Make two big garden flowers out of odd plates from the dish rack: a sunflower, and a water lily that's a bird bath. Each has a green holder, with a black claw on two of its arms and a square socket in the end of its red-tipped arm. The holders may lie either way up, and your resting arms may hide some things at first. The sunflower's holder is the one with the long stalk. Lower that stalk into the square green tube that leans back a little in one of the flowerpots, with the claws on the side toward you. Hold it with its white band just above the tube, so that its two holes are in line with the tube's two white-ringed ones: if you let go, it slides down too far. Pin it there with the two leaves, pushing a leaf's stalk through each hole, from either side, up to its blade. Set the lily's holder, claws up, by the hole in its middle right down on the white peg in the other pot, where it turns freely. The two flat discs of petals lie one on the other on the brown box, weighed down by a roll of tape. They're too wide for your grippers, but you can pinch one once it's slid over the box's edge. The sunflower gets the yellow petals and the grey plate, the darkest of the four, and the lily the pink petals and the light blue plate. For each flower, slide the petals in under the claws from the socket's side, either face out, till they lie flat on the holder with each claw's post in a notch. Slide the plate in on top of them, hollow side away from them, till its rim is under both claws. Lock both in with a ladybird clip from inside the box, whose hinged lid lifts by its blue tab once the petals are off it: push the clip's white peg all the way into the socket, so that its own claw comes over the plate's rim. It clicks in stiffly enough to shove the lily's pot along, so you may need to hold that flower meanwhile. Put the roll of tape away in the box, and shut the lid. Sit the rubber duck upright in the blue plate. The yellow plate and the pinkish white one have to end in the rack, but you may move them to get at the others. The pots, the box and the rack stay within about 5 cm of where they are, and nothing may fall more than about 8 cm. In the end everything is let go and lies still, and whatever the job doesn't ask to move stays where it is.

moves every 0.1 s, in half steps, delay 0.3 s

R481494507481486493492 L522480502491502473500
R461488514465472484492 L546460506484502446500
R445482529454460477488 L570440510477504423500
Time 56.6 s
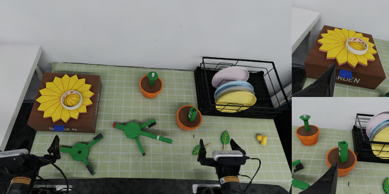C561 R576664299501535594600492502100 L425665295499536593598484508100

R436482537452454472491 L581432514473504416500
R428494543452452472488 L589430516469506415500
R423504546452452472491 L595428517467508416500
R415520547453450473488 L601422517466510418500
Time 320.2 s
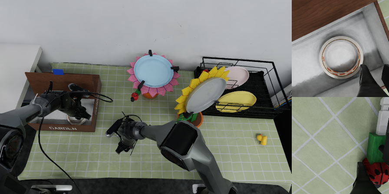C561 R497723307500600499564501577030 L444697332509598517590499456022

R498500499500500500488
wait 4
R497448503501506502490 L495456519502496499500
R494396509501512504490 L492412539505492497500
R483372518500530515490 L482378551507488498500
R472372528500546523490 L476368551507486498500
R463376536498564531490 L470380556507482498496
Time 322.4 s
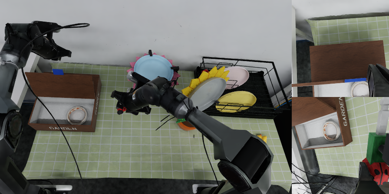C561 R492653325452585519580552469030 L425655374502592539600500494000

R588398490473568545490 L496532453494498500500
R591412485472566544490 L497492425
R592420481472564544490 L498472406498500499500
R588436482472560544490 L499486390494500500500
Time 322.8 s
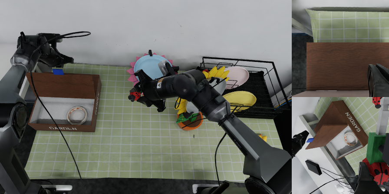C561 R506634327443576532546561436030 L423669373501594535600499498000

R583448483472556544490 L498502384490500499500
R580460486471554546490 L497524381484500500500
R579468490470554548490 L496540383481500501500
R581476499471552552490 L499560390479500501500
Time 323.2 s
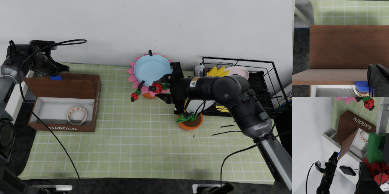C561 R522622326441567544504557418030 L423663357501594535600500499000

R581480507475550555490 L499574396479500501500
R587480517480548559490 L497590410482502499500
R591478524486548560490 L497600420484502500500
R602470528496550561490 L497600441487502501500
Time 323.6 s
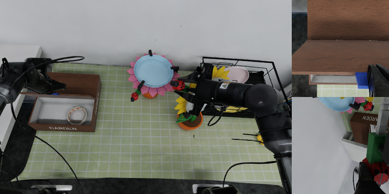C561 R537619327440559554463539416030 L423669339501597525600499500000

R608462529504550561490 L499598458490500499500
R614452524515548558490 L499588473494500500500
R615448519521548553490 L499582479
R575458522519534536490 L501570488
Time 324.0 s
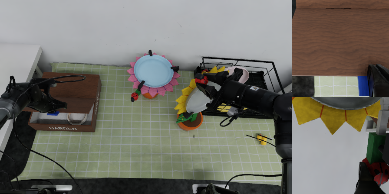C561 R556616332443544570428515432030 L422684328500598518600500500000

R530472529515518523490 L502562492
R505482526511508513490 L502548494
R502490523508506508490 L502538494496502499500
R502494515505502505490 L502532494
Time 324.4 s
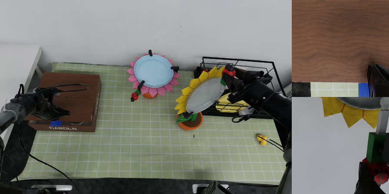C561 R570611336453526584413502451030 L422694326500599516600500500000

R502496509 L503530495
R500496506 L503528495
R499494504 L503528495
R499494504 L504524493
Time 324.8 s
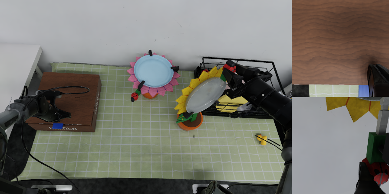C561 R570610339455524586412501453030 L422698326500599516600500499000

R499494504 L504520493
R499496502 L504516493
L502516492
L502516492
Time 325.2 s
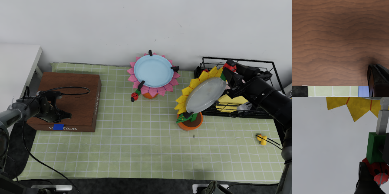C561 R570610339455522586412501453030 L422699326500599516600500499000

L502512492
L502508494
L502504494
L501504496
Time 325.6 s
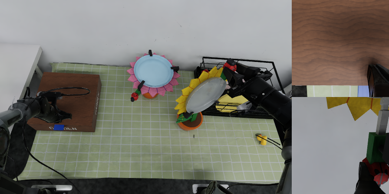C561 R570610339455522586412500453030 L422700326500599516600500499000

R487488517 L502458494502500501500
R477474533 L502410492506500500500
R473468545 L503382480516500500514
R475472547 L503374472526502503509
R477486546 L506374464534502505511
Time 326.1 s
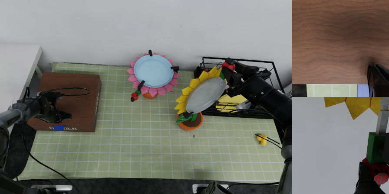C561 R568608341453521586412501452030 L422696325501599517600500499000

R480496544 L506378456536502504505
R482504543498504499490 L505380452536502504511
R485508541 L507380450536502504508
R490512530 L507388452534502505511
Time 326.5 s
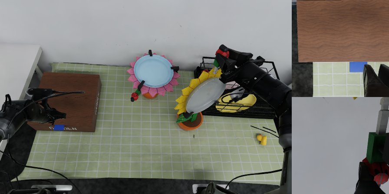C561 R563605349453521586412500452030 L423676320500594533600500498014

R494516521 L506396456532502504508
R499520510 L503424468524500504500
R501524502 L500446477515500504500
R502520499 L499468489510498503500
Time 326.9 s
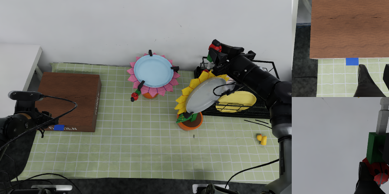C561 R560607355454522586412499453030 L425658312500585552600502497029

R502512499 L497476495506498502500
R502504499 L498480499
L498482499
L498482501
